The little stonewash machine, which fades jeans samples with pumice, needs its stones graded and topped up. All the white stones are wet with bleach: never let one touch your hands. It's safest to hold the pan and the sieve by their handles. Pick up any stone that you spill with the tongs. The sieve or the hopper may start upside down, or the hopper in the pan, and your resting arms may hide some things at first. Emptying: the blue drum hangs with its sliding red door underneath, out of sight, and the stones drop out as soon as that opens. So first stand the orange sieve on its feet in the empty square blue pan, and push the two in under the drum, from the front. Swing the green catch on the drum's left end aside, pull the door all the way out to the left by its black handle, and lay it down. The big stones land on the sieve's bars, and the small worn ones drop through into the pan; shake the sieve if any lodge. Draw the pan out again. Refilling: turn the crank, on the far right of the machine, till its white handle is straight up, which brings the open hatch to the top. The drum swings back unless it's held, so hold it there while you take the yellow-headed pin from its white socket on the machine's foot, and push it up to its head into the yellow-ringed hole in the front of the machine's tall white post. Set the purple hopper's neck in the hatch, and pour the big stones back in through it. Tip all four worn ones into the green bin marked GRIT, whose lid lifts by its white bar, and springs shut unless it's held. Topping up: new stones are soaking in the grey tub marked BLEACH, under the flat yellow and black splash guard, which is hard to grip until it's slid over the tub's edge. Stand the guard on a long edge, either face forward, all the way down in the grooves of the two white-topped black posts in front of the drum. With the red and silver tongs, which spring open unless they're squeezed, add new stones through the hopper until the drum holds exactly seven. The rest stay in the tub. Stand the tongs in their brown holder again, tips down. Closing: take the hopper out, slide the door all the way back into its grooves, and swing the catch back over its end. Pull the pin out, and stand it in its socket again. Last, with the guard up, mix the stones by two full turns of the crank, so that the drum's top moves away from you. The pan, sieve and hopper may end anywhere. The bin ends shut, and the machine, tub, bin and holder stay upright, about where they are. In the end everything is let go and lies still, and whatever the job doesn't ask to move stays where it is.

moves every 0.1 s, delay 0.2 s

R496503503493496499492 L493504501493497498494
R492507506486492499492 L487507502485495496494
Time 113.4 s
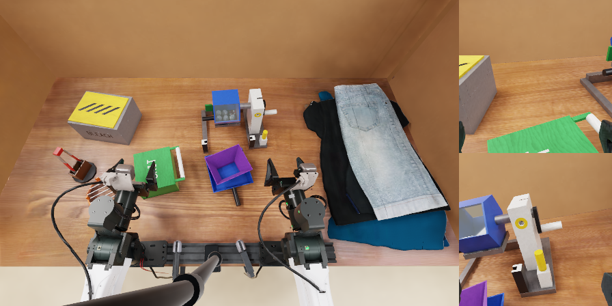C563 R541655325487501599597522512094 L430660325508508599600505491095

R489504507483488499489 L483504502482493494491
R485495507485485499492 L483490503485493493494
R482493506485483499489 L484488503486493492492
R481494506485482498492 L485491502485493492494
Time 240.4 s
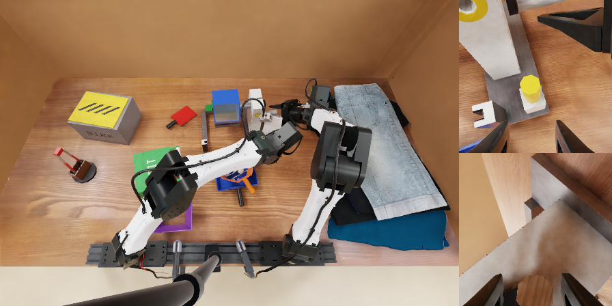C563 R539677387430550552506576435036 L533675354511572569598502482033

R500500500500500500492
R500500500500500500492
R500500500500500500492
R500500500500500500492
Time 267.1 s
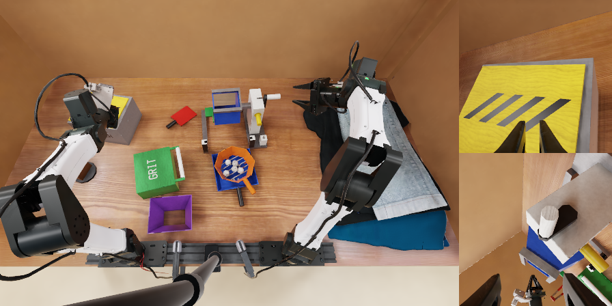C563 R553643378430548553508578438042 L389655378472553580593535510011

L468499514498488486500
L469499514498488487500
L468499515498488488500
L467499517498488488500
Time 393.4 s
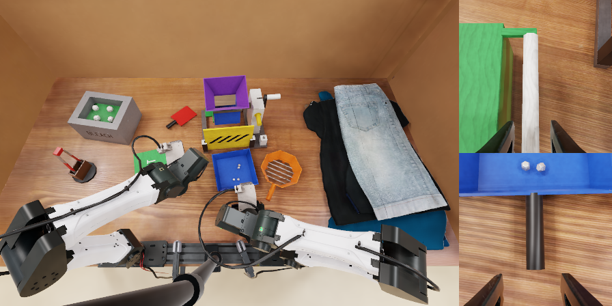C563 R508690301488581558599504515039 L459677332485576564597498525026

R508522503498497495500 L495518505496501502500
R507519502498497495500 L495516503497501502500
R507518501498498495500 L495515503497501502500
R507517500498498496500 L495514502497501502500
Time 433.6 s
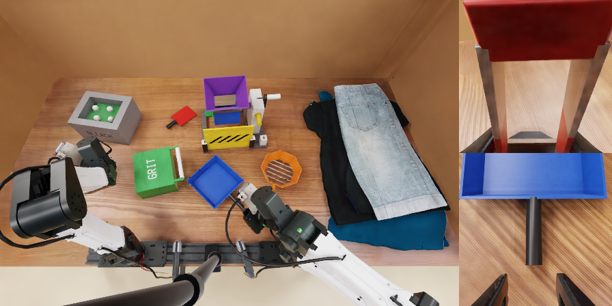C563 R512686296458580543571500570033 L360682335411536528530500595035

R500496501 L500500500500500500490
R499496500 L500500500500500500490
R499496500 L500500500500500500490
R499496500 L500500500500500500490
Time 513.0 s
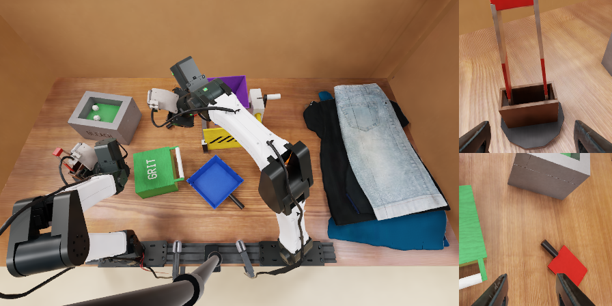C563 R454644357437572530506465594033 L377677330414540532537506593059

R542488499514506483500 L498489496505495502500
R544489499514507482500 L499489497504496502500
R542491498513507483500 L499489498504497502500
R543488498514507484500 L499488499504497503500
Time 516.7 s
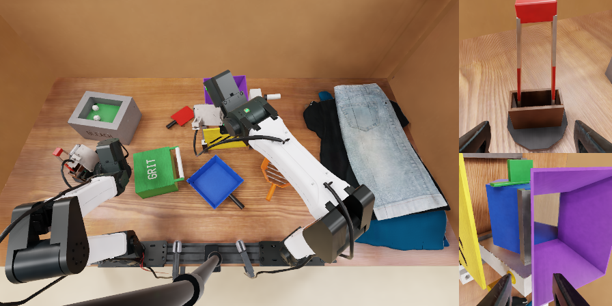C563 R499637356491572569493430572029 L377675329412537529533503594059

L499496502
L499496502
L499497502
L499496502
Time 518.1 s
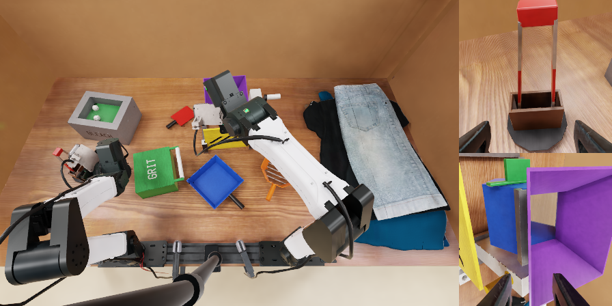C563 R498639359492571570493429570029 L377675329412537529533503594059

R500512509 L499497502
R501508509 L500497502
R501507508 L500498502
R501508507
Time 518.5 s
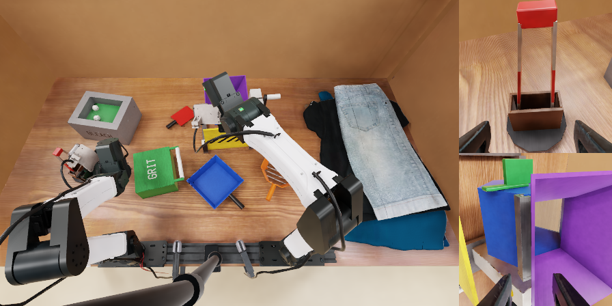C563 R498643362493571570493430571029 L377674329412536530533502594059

R500508506
R500508506
R500507505
R500505503
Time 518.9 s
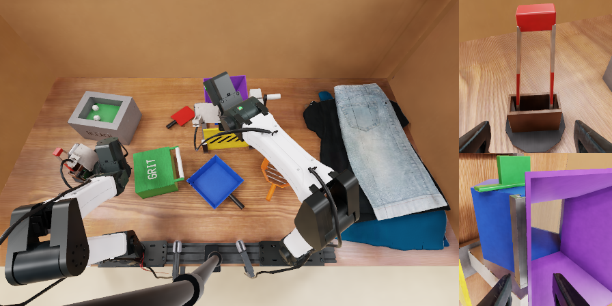C563 R498645364494571570493430571029 L377674329412536530533502594059

R500504501
R499502501
R499502501
R499502501
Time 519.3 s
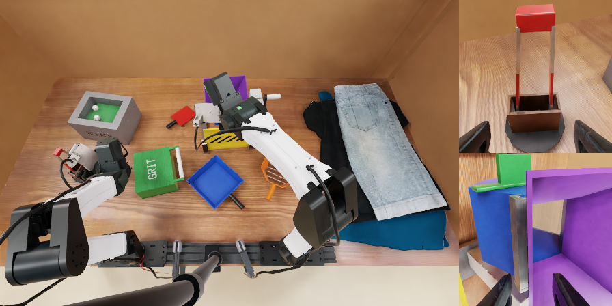C563 R498646365494571570493430571029 L377674329412536530533502594059

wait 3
R499501500499500501471
R499501500499500501471
R499500500499500501492
hold
hold
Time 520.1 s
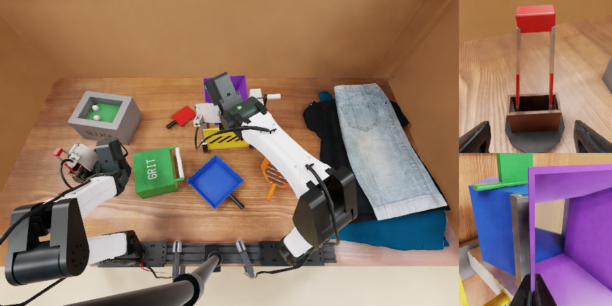C563 R498647365495571570493430571002 L377674329412536530533502594059

hold
hold
hold
hold
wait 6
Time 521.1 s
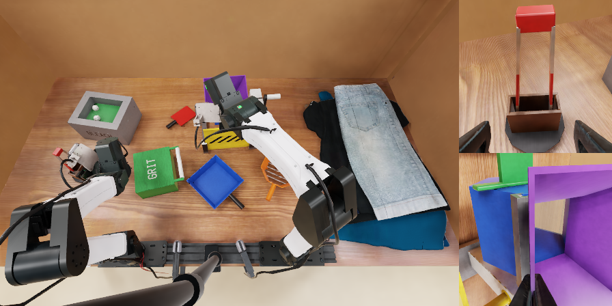C563 R498647365494572569494430572002 L377674329412536530533502594059

R498484498501499501498 L508493502499507500500
R498469496502499502498 L515486505498515500500
R498468497503500503498 L515486504497515500500
R500471485506496503498 L519491503493518500500
R505476472508493503498 L524496502490522500500
R506478473508493502498 L520498501492518500500
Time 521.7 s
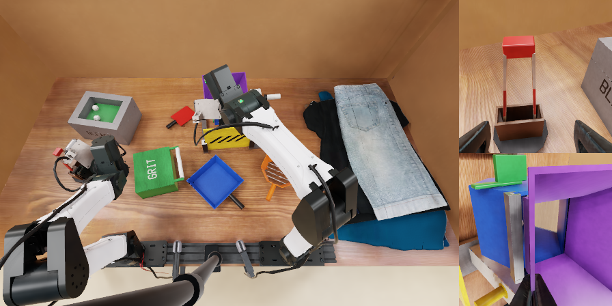C563 R498642364493573568493432573002 L380667332416535541543499590059

R508484467508491502498 L518501502492517500495
R506496464508488501498 L518506502490517500495
R508506455506485500498 L520502503492519500500
R505500466506488500498 L517502502494515500500
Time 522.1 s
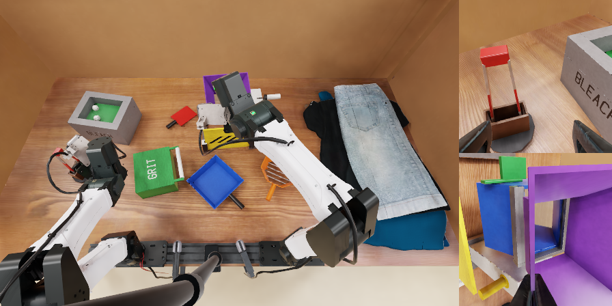C563 R501640353484569571490427568002 L386662333425537554559501581055

R503502467503488498498 L517503503494516500500
R502508465501488496498 L519503504493517500500
R504514458498487495498 L520500506494519500500
R503508468500490496498 L516501505495515501500
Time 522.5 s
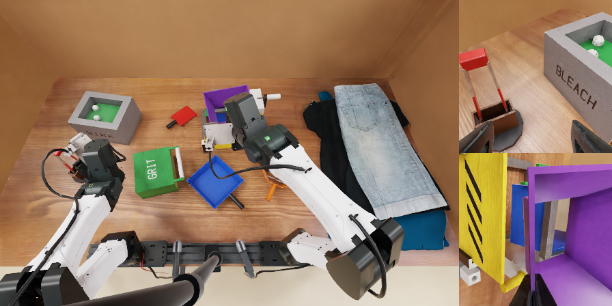C563 R503644342477569568481428567002 L390661334434539563570503571055

R501510470498490496498 L517499507496516501500
R501516468495489493498 L519498508495518501500
R501520466493489492498 L519496508496519500500
R498522469494488494498 L519494511497520500495
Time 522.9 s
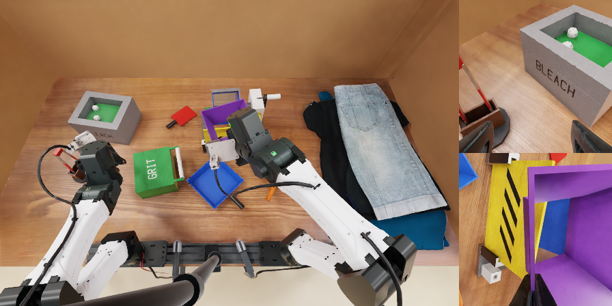C563 R504648334475575561472434570002 L394660336442542570579505562055

R496526470495487495498 L519494512497520500495
R496530468495486494498 L520496513497520501500
R494533471495485495498 L520498513497520501500
R492534475496485496498 L519500513497520501500
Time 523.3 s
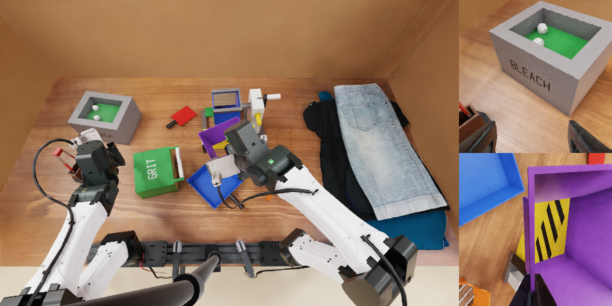C563 R502657325474582550460443572002 L399659339456544578588506547051

R490536478496484496498 L519501514497520500500
R492525483498488497498 L515502511497516500500
R491529486498488497498 L516502512498517501495
R489533488499488498498 L517503514498518501495
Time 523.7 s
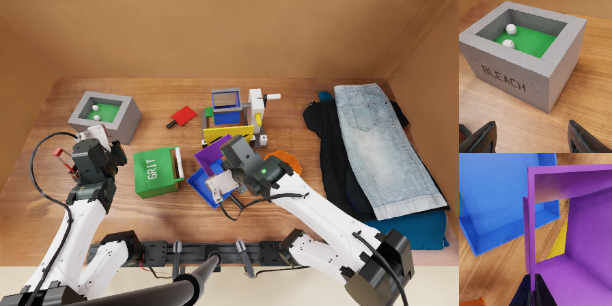C563 R500668318471587540449450570002 L404659342470547583595506531051

R490539486498487497498 L518504515498519501500
R494539487498489496498 L521507519498523500500
R497535490499492497498 L523509522498526500500
R499532492500495498498 L526514525497529500500
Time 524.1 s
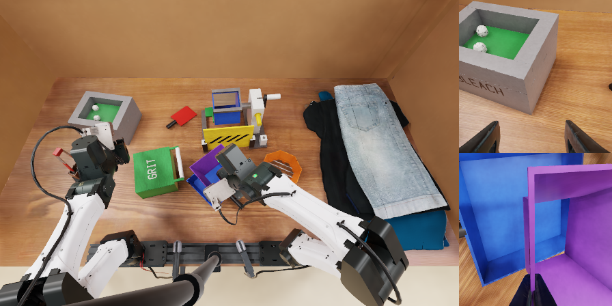C563 R496679316468588535442453566002 L408661346483548586599506516046

R501530493501496499498 L528516526497530500500
R502520494501497499498 L529518527498531500495
R502511494501497498498 L529520527498531500495
R502505495501497499498 L528523527499530500495
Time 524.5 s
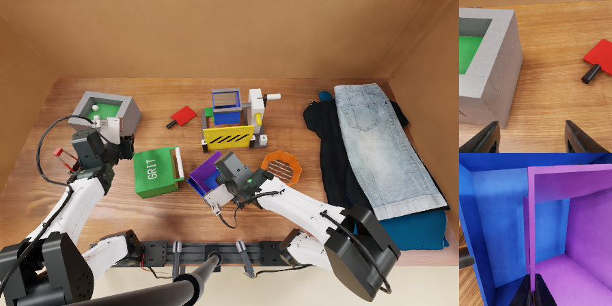C563 R496688315468588534440453565002 L414667355506553585599504490044

R502505495501497499498 L527524527499530500500
R502505495501497499498 L520517518500523500500
R502505495 L519517518501522500500
R502505495 L518518521501523500500
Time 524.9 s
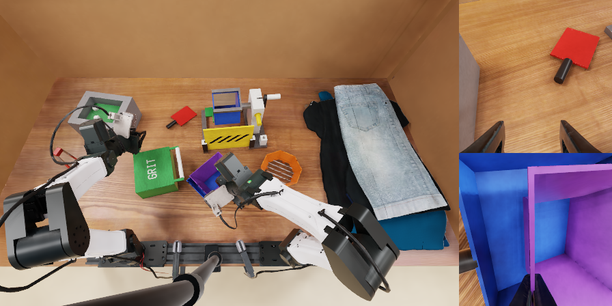C563 R496688315468588534440453565002 L421676364529556578594501465039

R502505495 L516519519500520499500
R502505495 L518522517500521499500
R502505494 L519523517500521499500
R502505494 L518523517500521499500
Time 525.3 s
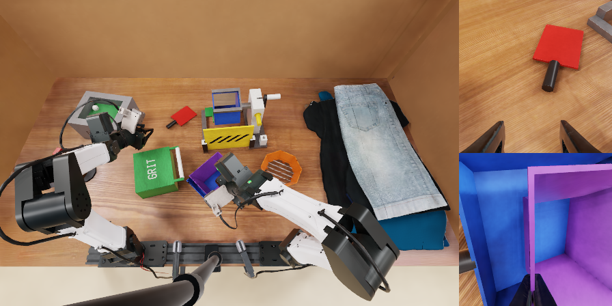C563 R495688315467588534439452563002 L425682371542556571586501449039

R502504495 L518520513500517499495
R502504495 L518514510501514499495
R502504495 L518512507501511498500
R502504495 L517512505500509498500
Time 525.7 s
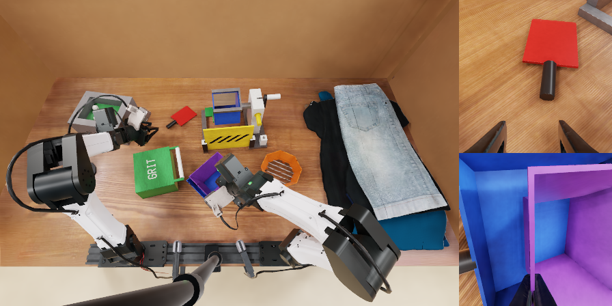C563 R495688315467588535439452563002 L427689378551557564578500437035

R502504495 L515511503499508498500
R502504495 L514509503500507499500
R502504496 L513508502500507499500
R502504497 L513510501499506498500
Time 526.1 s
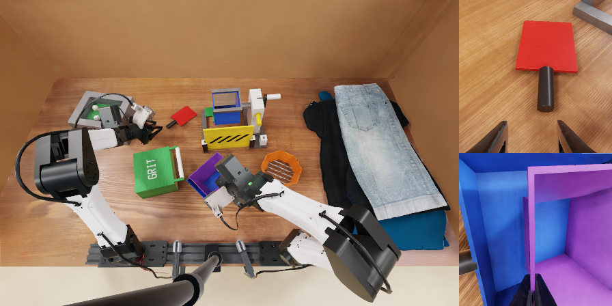C563 R495688315467588535439452562002 L430691380555557562575500434035

R502504498 L512510501499506498500
R503504498 L512509500499506498500
R502504497 L510507498499505498500
R502504497 L509505497499505498500
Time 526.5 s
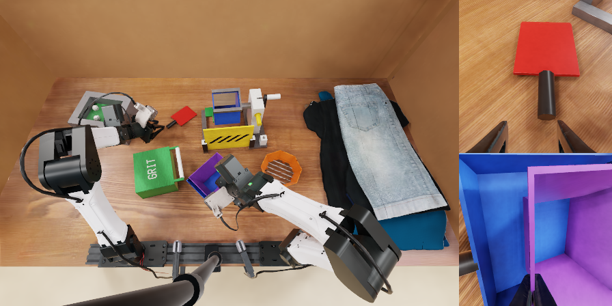C563 R495688315467588535438452562002 L431693382556557560573500432035

R503504497 L509505496499504498500
R503504498 L509505496499504498500
R502504498 L509506495499504498500
R502504498 L508506495499504498500
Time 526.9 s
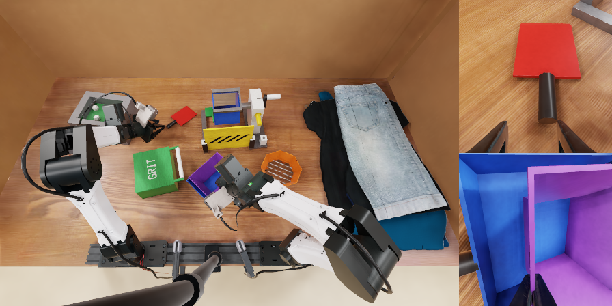C563 R495688315467587535438452562002 L431693382556556560573500432035

R502504497 L508506495499504498500
R502504498 L508506495499504498500
R502504498 L508506495499504498500
R502504497 L508506495499504498500
R502504498 L507505496499503499500
R502504498 L506503497
R503504497 L503502497
R502504498 L502502498
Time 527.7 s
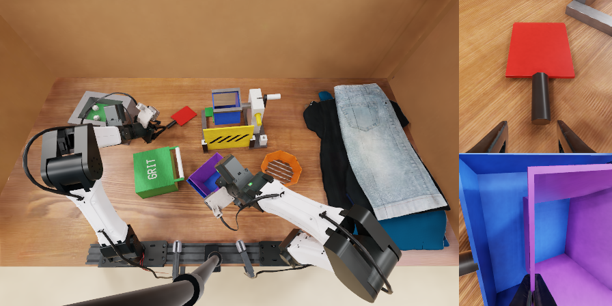C563 R495688315467587535438452562002 L433694382559556559571499430035

R502504498 L501502498
R502504498 L501502498
R502504497 L501502498
R502504497 L501502498
R502504498 L501502498
R502504498 L501502498
R502504498 L501502498
R502504498 L501502498
R502504498 L500502498
R503504497 L500502498
R502504498 L500502498
R502504498499500498526 L510508507500501499500
R502504497499500498526 L520514516
R502502499499501499516 L518512515
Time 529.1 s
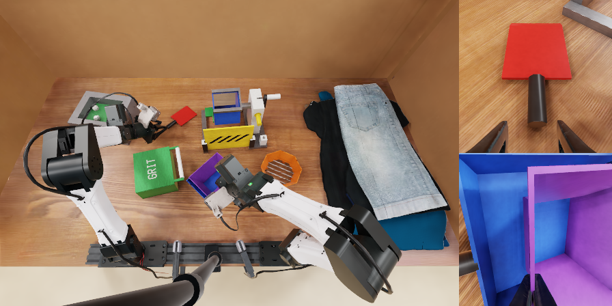C563 R496689313467588534438453562018 L435696382560556557570499428035

R500482503502501502500 L513507518
R500468503503501503500 L506502521502496500500
R498457505506501506500 L505503523503496500500
R491458512508501508500 L503503515501496500500
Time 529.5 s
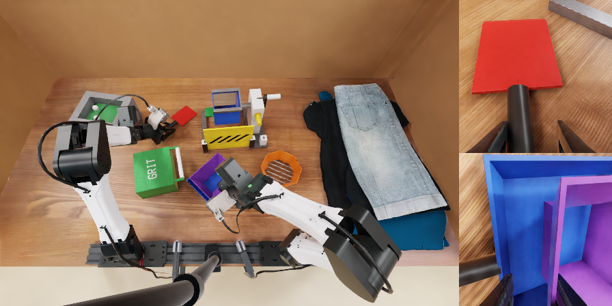C563 R499690310471591530435458564027 L441700385562555555568498426035

R493462510507501506500 L498502510500496501500
R498467506504502504500 L496502507499496501500
R498466506505502505500 L495502506499496501500
R496466507506501506500 L495501506499497501500
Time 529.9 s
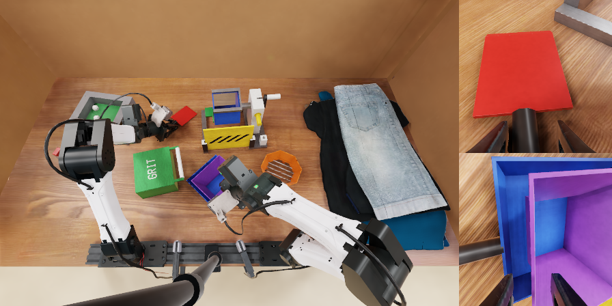C563 R499683309469590531436456563027 L443700387562554556568499426035

R497469507506501505500 L495502506499497501500
R497471507505502505500 L495501506500497501500
R496472508505502505500 L495502505500497501500
R496472508505502505500 L495502505500497501500
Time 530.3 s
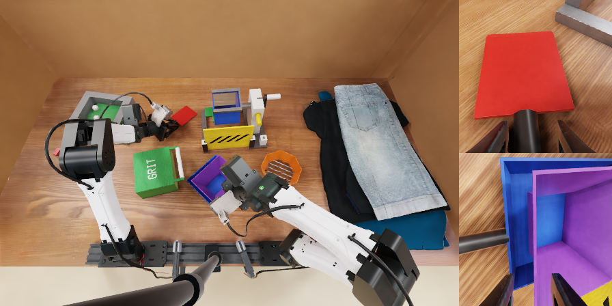C563 R501679308468589532437455563027 L443700388562554556568498426035

R496472508505502504500 L495502505499497501500
R496473508505502505500 L495502505499497501500
R495476509505502505500 L495501505500497501500
R495478509505502505500 L495501505500497501500
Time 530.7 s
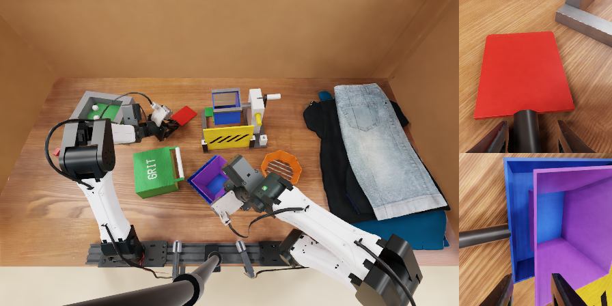C563 R501676307468589532437455563027 L443700388562554556568498426035

R494480510505502504500 L495502505499497501500
R494480510505501504500 L495502505499497501500
R494480510505502504500 L495502505500497501500
R494480510505502504500 L495501505500497501500
R494480510505501504500 L495502505500497501500
R495480510505502504500 L495502505500497501500
R495480509505502504500 L495502505499497501500
R495480510505502504500 L495502505499497501500
R495480510505502504500 L495501505500497501500
R494481510505502504500 L495501505500497501500
R494481510505502504500 L495502504499497501500
R495480510505502504500 L495502504499497501500
R495481510505502504500 L495502505500497501500
R494480510505501504500 L495501505500497501500
R494480510505502504500 L495502504499497501500
R495480510505502504500 L495502504499497501500
R495481510505502504500 L495502505500497501500
R495481510505502504500 L495502505500497501500
R495481509505502504500 L495502504500497501500
R495481509505502504500 L495502504499497501500
R495481510505502504500 L495502504499497501500
R495481510505502504500 L495502505500497501500
R495481509505502504500 L495502505500497501500
R495481510505502504500 L495502504499497501500
R495481510505502504500 L495502504499497501500
R495481509505502504500 L495502505500497501500
R495481509505502504500 L495502505500497501500
R495481510505502504500 L495502504499497501500
R495481510504502504500 L495502504499497501500
R495481510504502504500 L495502505500497501500
R495481510505502504500 L495502505500497501500
R494481509505501504500 L496502504499497501500
R495481510504502504500 L495502504499497501500
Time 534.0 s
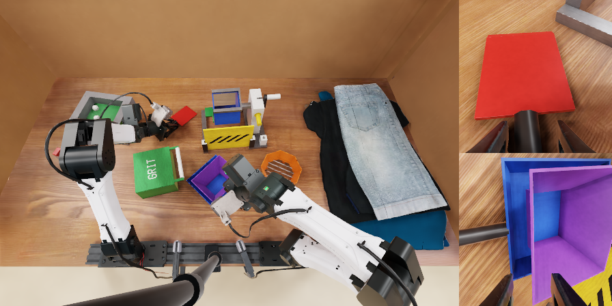C563 R501676307468589532437454563027 L443700388562554556568498426035

R495481510504502504500 L495502505500497501500
R495481510505502504500 L495501505500497501500
R494482509505501504500 L495502504499497501500
R495482510505502504500 L495502504499497501500
R495482510505502504500 L495501505500497501500
R495482510504502504500 L495501505500497501500
R495482510505502504500 L495502504500497501500
R495482510505502504500 L495502504500497501500
R495482510504502504500 L495502504499497501500
R495482510504502504500 L495502504499497501500
R495482510505502504500 L495502505500497501500
R494482509505501504500 L495502505500497501500
R495482510504502504500 L495502504499497501500
R495482510505502504500 L495502504499497501500
R495482510505502504500 L495501505500497501500
R495482510504502504500 L495502505500497501500
R495482510504502504500 L495502504499497501500
R495482510505502504500 L495502504499497501500
R494481509505501504500 L495501505500497501500
R495482510504502504500 L495502505500497501500
R495482510505502504500 L495502504500497501500
R495482510505502504500 L495502504499497501500
R495482510505502504500 L495502504499497501500
R495482510505502504500 L495502505500497501500
R495482510505502504500 L495502505500497501500
R496484509504502503500 L495502504499497501500
R497489506503501502500 L495502504499497501500
R499495504 L495502505500497501500
R501497503 L495502505500497501500
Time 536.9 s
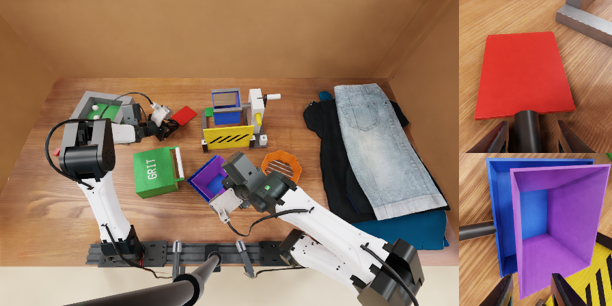C563 R500672308465587535438451561027 L443700388562554556568498426035

R501497503 L495502504499497501500
R500497503 L494503506499497501500
R500497503 L492503508500497501500
R500497502 L492503508500497501500
R500497502 L492503506499497501500
R500497503 L492503505499497501500
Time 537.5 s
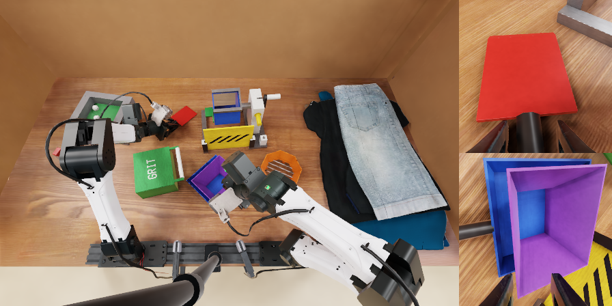C563 R500672308465587535438451561027 L443700389563554556568499426035

R501497503 L492503504499497501500
R501497503 L492503504499497501500
R500497503 L492503504499497501500
R500497503 L493503504499497501500
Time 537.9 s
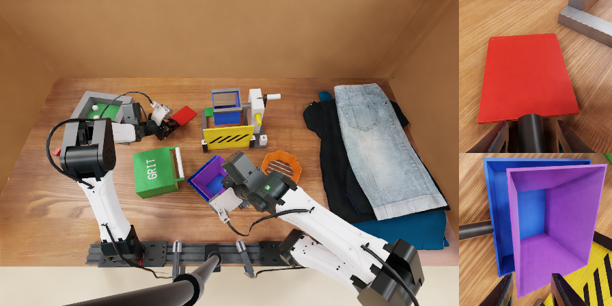C563 R499671309465587535438450561027 L443700389563554556568498426035

R500497502 L493503504500497501500
R500497503 L492503504499497501500
R500497503 L492504504499497501500
R500497503 L492503504499497501500
R500497502 L493503504500497501500
R500497503 L493503504500497501500
R501498502 L493504504499497501500
R501498502 L492504504499497501500
R501498502 L492503504499496501500
R501498502 L492503504499497501500
R501498502 L492503504499497501500
R501498502 L492503504500496501500
R500498502 L493503504500497501500
R501499502 L492504504499497501500
L492503503499497501500
L492503504499497501500
L493503504499497501500
L493503504499497501500
L492503504499497501500
L492503504499497501500
L492503504499497501500
L493503504499497501500
L493503504499497501466
L494503503499497501466
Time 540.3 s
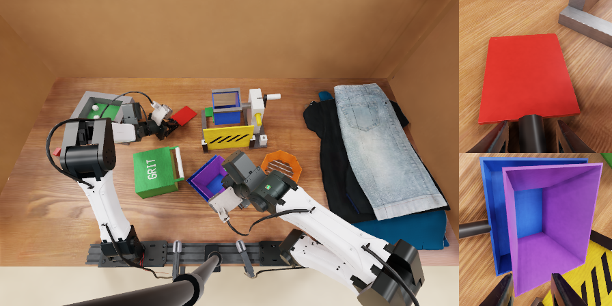C563 R500671309465587536439450561027 L443700389563554556568498426035

L494503502499497501485
L494504502499497501485
L494503502499497501485
L495503502499497501490
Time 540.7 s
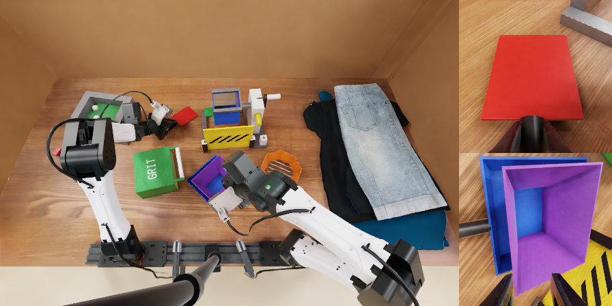C563 R500671309465587536439450561027 L443700389562554557568499427016

L495503502499497501490
L494503502499497501490
L494503502499497501490
L494504502499497501490
L494503502499497501490
L494503502499497501490
L494503502499497501490
L494503502499497501490
L494503502499497501490
L495503502499497501490
L495503502499497501490
L495503502
L496503501
L496503501
L496503501
L496503501
L496503501
L496503501
L497503501
L497503501
L497503500
L497503500
L497503500
L497503500
R498499508504500505500 L497489496500500501490
R497498515509499511500 L497474491501502501490
R500503511507498509500 L497471491
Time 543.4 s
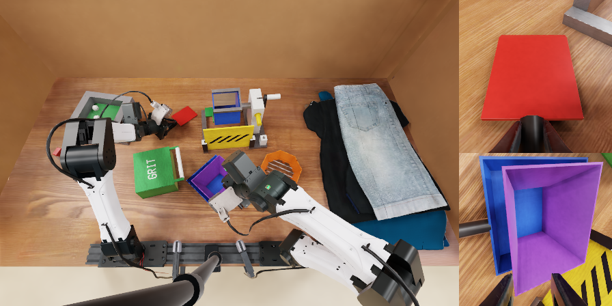C563 R499670311463585538440447560027 L443700390562554557568499427016

R502508504504496506500 L498463483505507502490
R499508505504495507500 L502458474509512502490
R499507508505495509500 L505450466512516501490
R499508502502495506500 L508453476514515500490
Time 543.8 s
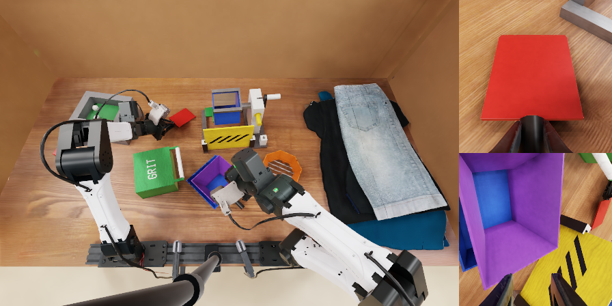C563 R499668319454573551449431552027 L440697383561560552568496426016

R501509502502494507500 L510448477516518499490
R502506507504494510500 L512447473515520499490
R504507509505494510500 L512444470516522499490
R508508510506492511500 L513437475519524499490
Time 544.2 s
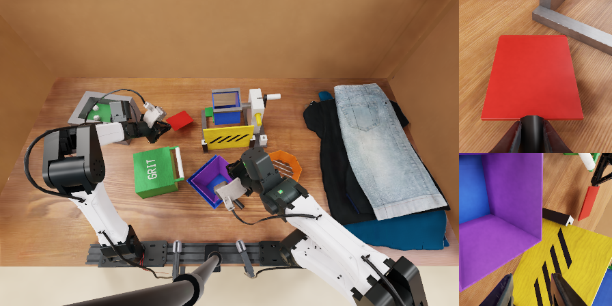C563 R501668323448564556455423546027 L440690376565559548560498420016

R512508514507491512500 L514433480521526499490
R509509508504491510500 L512435491523523498490
R509512507503489510500 L512431503526523498490
R513510510505489512500 L513431506525523498490
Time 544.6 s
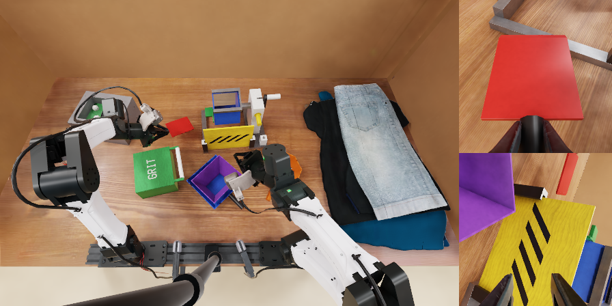C563 R507667332441549564465413534027 L441681367573558536544500410016

R514511510504490511500 L513436508524521497490
R514512507502488510505 L514446514522521497490
R515510508503488511505 L515456518518522496490
R518508511504489512500 L515459523518522496490
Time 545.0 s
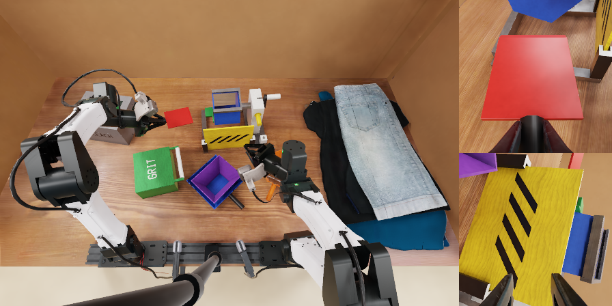C563 R515666341435535568474406523029 L442666369578555530528511405016

R519508511504489513500 L527461515518517496490
R520508511503489513500 L539462504518512496490
R521505512502489513500 L547463494513509495490
R522500515503489513500 L536465489508506494490
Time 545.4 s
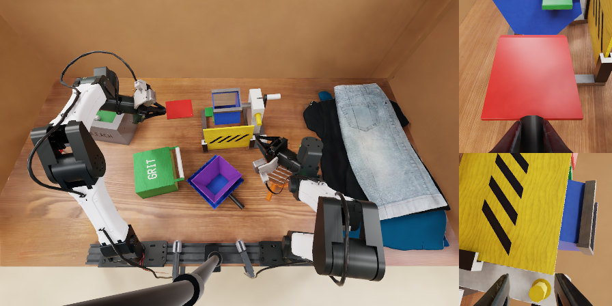C563 R526668349431521569482402512031 L446661376581554522514520403016

R520498515503490512500 L521467488506503493490
R517501512500491512500 L511470491506502494490
R512503508498491511500 L509473491505502494490
R501505508495490510500 L509473491505503494490
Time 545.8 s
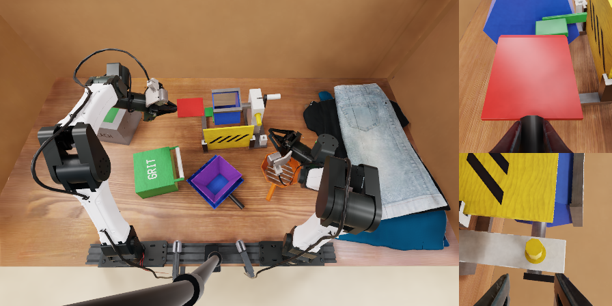C563 R536666357427507568490401499031 L453659375582553521511522403016

R492506507494490508500 L508473491506503494490
R488505506494490507500 L508472491506503494490
R489505505495492505500 L508473491506503494490
R487505505495492505500 L509473491506503494490
